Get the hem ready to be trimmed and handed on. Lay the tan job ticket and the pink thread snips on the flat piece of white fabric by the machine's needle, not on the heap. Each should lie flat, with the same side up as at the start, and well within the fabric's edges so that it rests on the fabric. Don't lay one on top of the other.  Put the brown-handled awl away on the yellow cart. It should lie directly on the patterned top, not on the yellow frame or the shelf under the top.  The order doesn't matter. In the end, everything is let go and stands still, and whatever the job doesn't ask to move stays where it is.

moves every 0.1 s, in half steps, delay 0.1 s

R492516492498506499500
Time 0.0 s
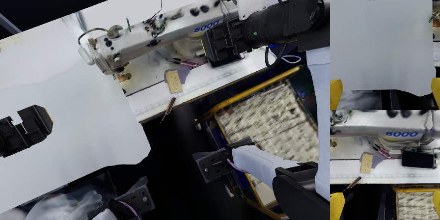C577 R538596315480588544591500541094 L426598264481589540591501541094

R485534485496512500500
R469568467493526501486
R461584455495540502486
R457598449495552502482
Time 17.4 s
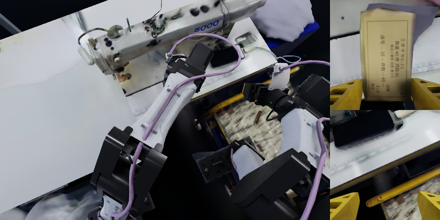C577 R580656309486574566599515504062 L513660307492596527597501524050

L498504499
hold
hold
hold
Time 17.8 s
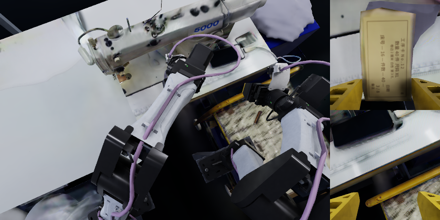C577 R580656309487574566599514504062 L513661307492596527597501524050

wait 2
L495494481
L489490460
L460480432
L438452421509500495500
L408438440517500492500
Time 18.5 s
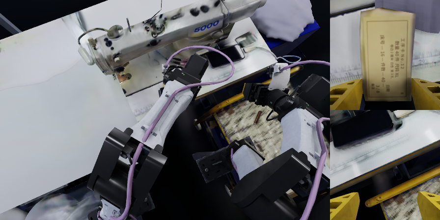C577 R580656309487574566599514504062 L506665294488597520597507523050

L388442462519500491500
L366462481517500492500
L360478481511504494500
R481502503504498502500 L366482477511508494500
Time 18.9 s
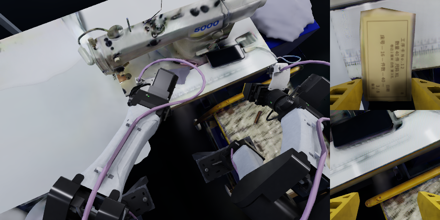C577 R580656309487574566599514504062 L484661286488597522596505528050

R464504508506494502500 L368478477511510494500
R425510517512490503500 L370476478513512495500
R397514525516486503500 L367476479512514497500
R378516534523486503500 L369480476512516497500
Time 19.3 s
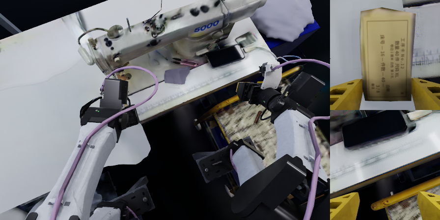C577 R569658311480571567598514514062 L459660279489597522595503531050

R379510543527488503500 L367482475512518498500
R386506555531492505500 L367482475513518499500
R393498569533496504500 L366482477513520499500
R414494578535500504500 L374482480513520499500
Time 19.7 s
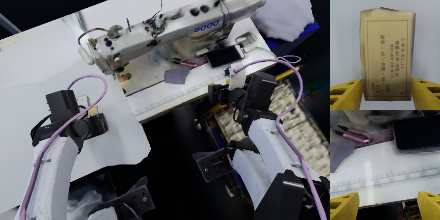C577 R545664315467566568594514532062 L435660271490597522595502532050

R428486580537504505500 L383482484513522501500
R455472572537508505500 L401492503513522501500
R469464565535508504500 L415502511513520501500
R482462551529506504500 L440516522513516501500
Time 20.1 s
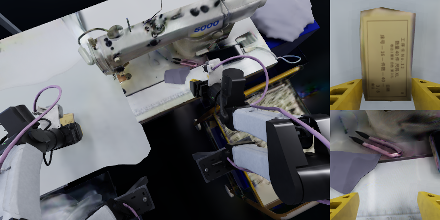C577 R533668322464560571592512536062 L417662266492597523596501529050

R488466543523506503500 L457524529514514504500
R495468533518506504500 L473520532515510505500
R499474523514504504500 L477516532515508505500
R502482516510504502500 L485512524515504505500
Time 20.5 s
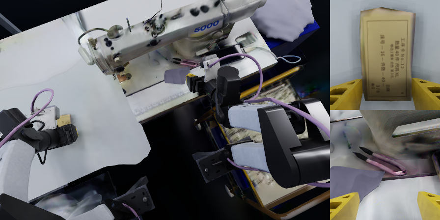C577 R531665326464555575593511536062 L413668268494597524597500525050

R503486514508504501500 L490512518512502503500
R503488512506504502500 L494506515510502502500
R502488510506504502500 L491496516511502500500
R502488510506502502500 L494496513509502500500
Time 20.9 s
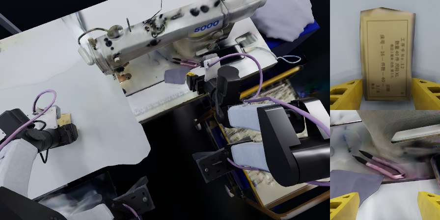C577 R531664327464554576593511535062 L412670268492596525597501524050

R501490507 L495494511509502500500
R502494505 L497494512509500500500
L497494512509500500500
L498494510507500499500
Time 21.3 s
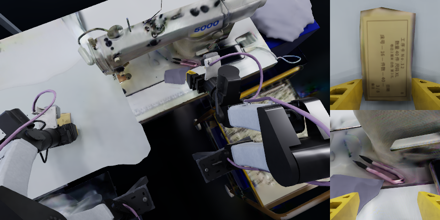C577 R531663328464552578593511535062 L412670269493596527597501524050

L498496506
L498496504
hold
hold
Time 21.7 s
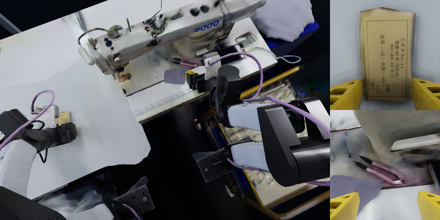C577 R531663328464552578593511535062 L412670270493596529597500524050

hold
hold
R492512514498500499507 L500498500499500502524
R485520530498500499507 L500498500499500502524
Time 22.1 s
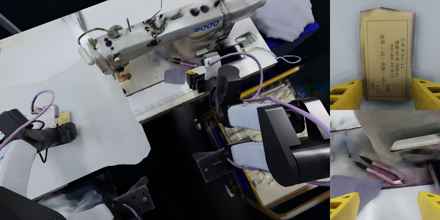C577 R531664328464552578593511535065 L412670270493595529597499524059

R477530547 L500498500499500502515
R474526554
R479522543507502499500 L500482500
R487518529507502499500 L500466500
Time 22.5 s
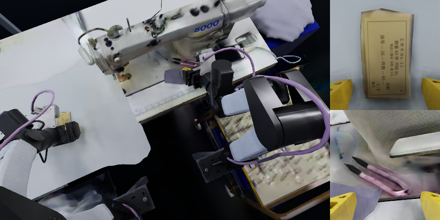C577 R528671335464555575593512536069 L412670270493596529597499524073

R494514515506502501500 L494442493
R497514507 L486418487
R498514499 L470402459
R499514493 L459400428
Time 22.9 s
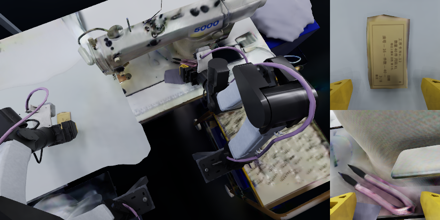C577 R527671338464551578593511536069 L409661269492595530597501524073

R500514491 L458404405
R500514489 L462406401498506495500
R500514489 L477420418499510493500
R500514489 L489434434499512493500
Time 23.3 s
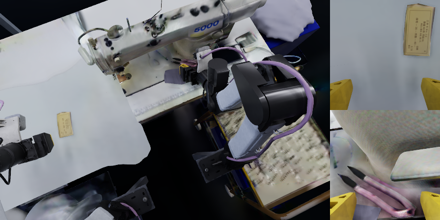C577 R527671338464551578593511536069 L398646254488595530596503529073

R500514489 L506454457499512493500
R500514489 L511464470499510493500
R500514489 L513474484500508496500
R502514490 L510478491502506496500
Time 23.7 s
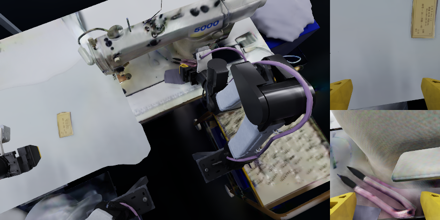C577 R527671339465550579593510535069 L397642248492596528597501525073

R502514490 L510484498
R502512490 L507484499
R502512490 L504482500
R502512490 L504482502
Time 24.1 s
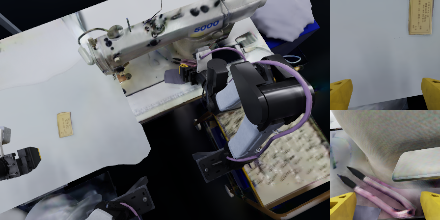C577 R527671339465550579593510535069 L398642248493596528597500524073

R502512490 L502484501
R502512490494500498500 L502490501
R501512492 L503494499
R501512492
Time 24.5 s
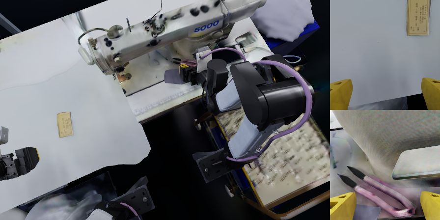C577 R527671338465550579593510535069 L398640248493595530597499524073

R501512492
R501510494
R501510494
R495508491
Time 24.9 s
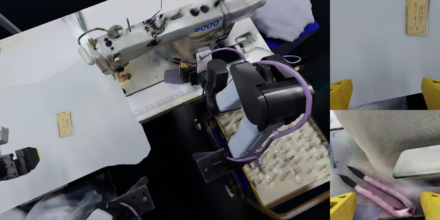C577 R527672338465550579593510535069 L398640248494595530597499524073

R488506488
R485506485
R480504480
R480504476495498502500
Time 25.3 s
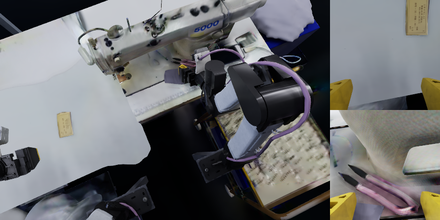C577 R526672337467551580594508534069 L398640248494595530597499524073

R480504476494498504500
R482504477496498505500
R481504479496498505500
R485504485496498505500
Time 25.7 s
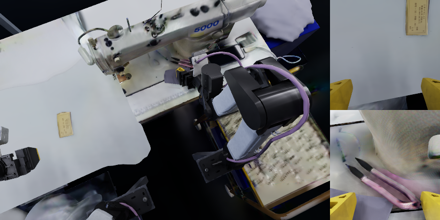C577 R524672334467551580594507534069 L398640248494595530597499524073

R488504488496498505500
R492494492496498505500
R494486493496498505500
R498478495496496505500
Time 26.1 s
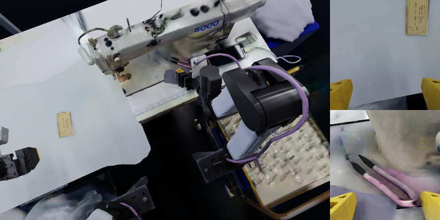C577 R523672333467552579594508534069 L398640248494595530597499524073

R501472498498496504500
R512468492502482501492
R523462488508470497492
R533456484513458495485
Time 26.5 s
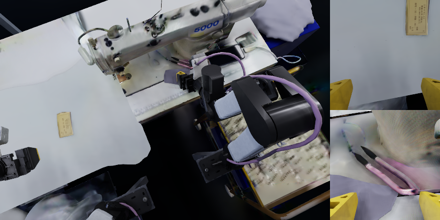C577 R526672329465557574592510537061 L398640248494595530597499524073

R532448481521446492489
R518444488525446493490
R506440496528448495495
R492440508530456496500
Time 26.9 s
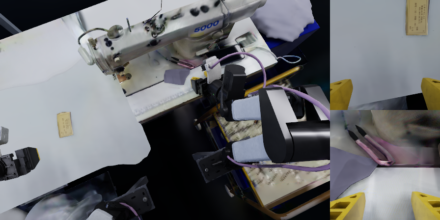C577 R534672323455562564586510551047 L398640248494595530597499524073

R488438517534464497500
R489436530534476497500
R491436540535484500500
R493436545535488500500
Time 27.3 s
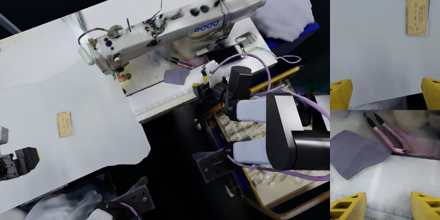C577 R533672319447562558579510561046 L398640248494595530597499523073

R496436549535490500500
R498436549535492500500
R499436552535494500500
R499440548532496501500
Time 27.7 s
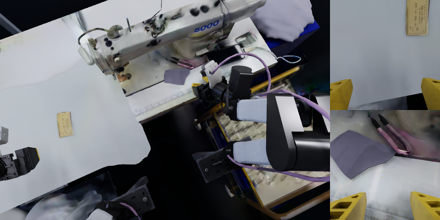C577 R533670320445560558577509563046 L398640248493595530597499523073

R498450539529496499500
R500466526520498500500
R500480515513500499500
R502488510507500499500
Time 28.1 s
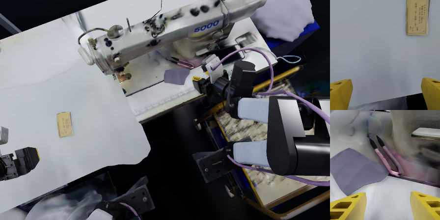C577 R532665325444553563576502565046 L398640248493595530597499524073

R502494505
hold
hold
hold
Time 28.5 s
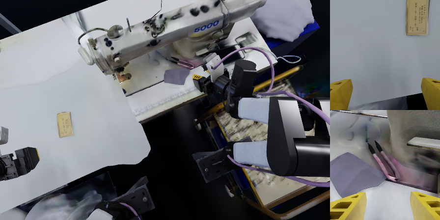C577 R532664325444552564576501565046 L398640248493595530597499524073

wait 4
R501504498
R501504498
R501504498
R501504498
hold
R489510515498498504500
R478518530497494507500
R466528548495490511500
R454528556495488515500
R456524546500488515500
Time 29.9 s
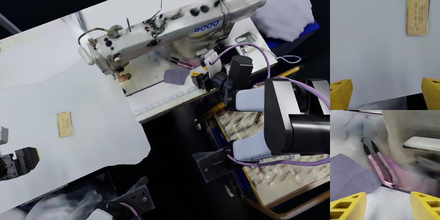C577 R530669332441553561574505567046 L398640248493595530597499524073

R465522531501492513500
R477522512502494510500
R483522504501496507500
R487514501502496505500
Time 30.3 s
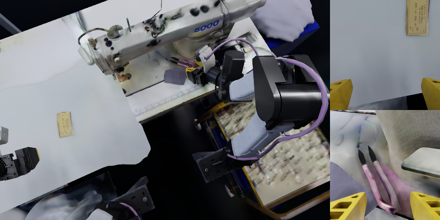C577 R526672336437550560572507569046 L398640248493595530597499524073

R490512498
R493512495
R493512495
R494512493
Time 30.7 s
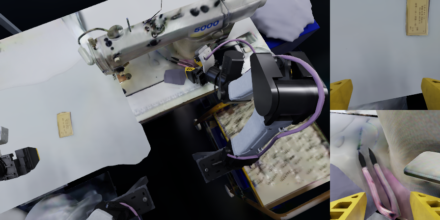C577 R526672336437549560571506570046 L398640248493595530597499524073

R494512493
R495512491495500502500
R498512490493500501500
R498512490493500501500
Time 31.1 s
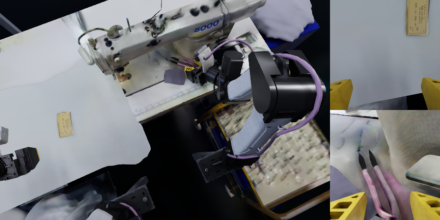C577 R525672337436548560571506570046 L398640248493595530597499524073

R500512491493500501500
R500510491493500501500
R500510491493500501500
R500512489494500499500
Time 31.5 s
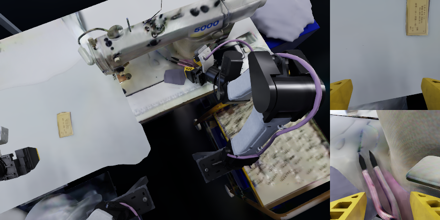C577 R525672337436548560571506570046 L398640248493595530597499524073

R500510491494500499500
R496510489494500499500
R490508489494500499500
R490508489494500499495
R491508490496500500495
R498506490496502498490
R500508489496504498490
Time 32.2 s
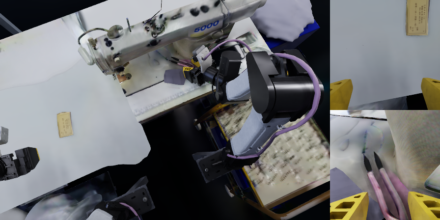C577 R523672336435547559570508571038 L398640248493595530597499524073

R500508489496504498490
R502508490496504498490
R503508493497504497490
R505508493497502497490
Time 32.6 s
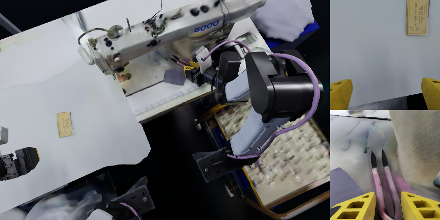C577 R523672336435547559570509571024 L398640248493595530597499524073

R505508493497502497490
R504508495497502497490
R504496495497502497495
R505486493499502497495
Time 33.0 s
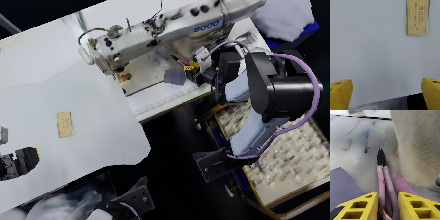C577 R522672335435548559570509571022 L398640248493595530597499524073

R503472484499502497495
R501460478501502498505
R498444471
R496426470509502500500
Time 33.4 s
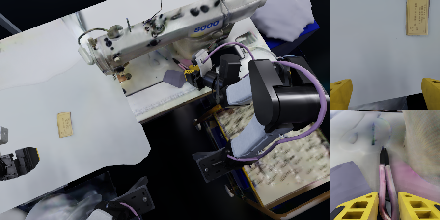C577 R523672328436554555571514569021 L398640248493595530597499524073

R495420482517500501500
R495422496520500500500
R497442512519500502500
R498456519517500501500
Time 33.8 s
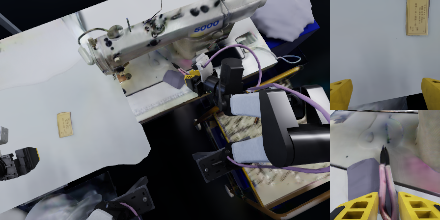C577 R522666322437555555571514569021 L398640248493595530597499524073

R499460523519500502500
R497458527521500502500
R498452530524500504500
R497452531525500502500
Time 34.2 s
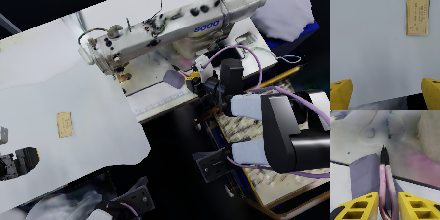C577 R522667321437557553571515568021 L398640248493595530597499524073

R497452531525498502500
R497458527523498503500
R499468523516498503500
R499478517513500501500
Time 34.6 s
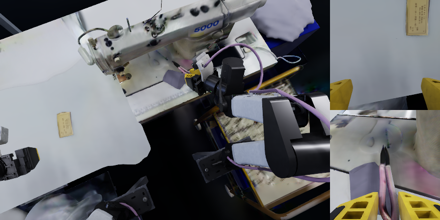C577 R522663324437552557571511569021 L398640248493595530597499524073

R497484512508498501500
R498490506
R498494504
hold
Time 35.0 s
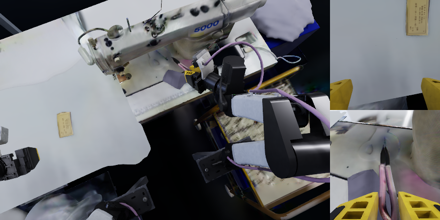C577 R522661326436549559571509570021 L398640248493595530597499524073

hold
hold
hold
hold
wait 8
